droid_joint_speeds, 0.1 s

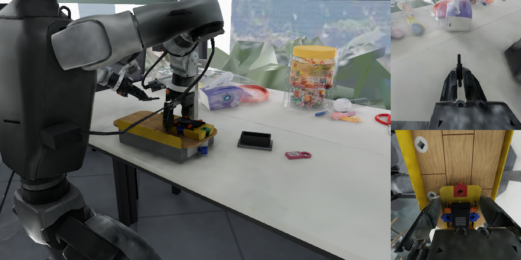R joints -108 -57 105 -18 56 46 36, 253 -92 67, 0 17 -99, 100 7 1, 64. L joints -56 69 -71 17 -76 1 -14, 389 177 56, 71 -47 -53, -55 -84 0, 10. Camera -289 -607 359, 71 59 -38, 64 -77 0

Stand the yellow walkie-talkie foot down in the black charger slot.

[-0.06, -0.08, -0.01, 0.01, 0.02, 0.01, 0.08, 0.73, -0.02, 0.04, -0.01, -0.10, 0.03, 0.01, -0.03, 1.00]
